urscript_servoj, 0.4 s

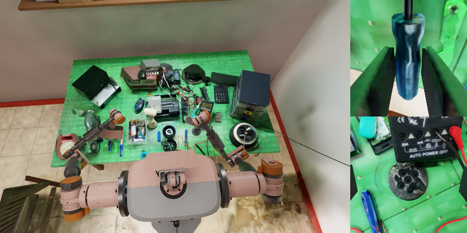R joints 128 -92 -121 -93 -3 113 53, 467 -194 121, 37 -18 -91, -45 -89 0, 75. L joints -123 -66 147 -89 -44 117 -54, 393 416 58, -34 29 -89, 0 -95 -31, 18. Camera -107 -1 1353, 46 -3 -88, -7 -100 0
servoj([2.2422, -1.5994, -2.1040, -1.6186, -0.0441, 1.9731, 0.9291]) # right
rq_move(11) # right
servoj([-2.1417, -1.1554, 2.5676, -1.5612, -0.7693, 2.0365, -0.9398]) # left
rq_move(195) # left

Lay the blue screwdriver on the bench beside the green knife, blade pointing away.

servoj([2.2709, -1.5870, -2.1191, -1.5854, -0.0277, 1.9792, 0.9967]) # right
rq_move(7) # right
servoj([-2.0852, -1.1502, 2.5503, -1.4949, -0.7083, 1.9542, -0.8779]) # left
rq_move(255) # left
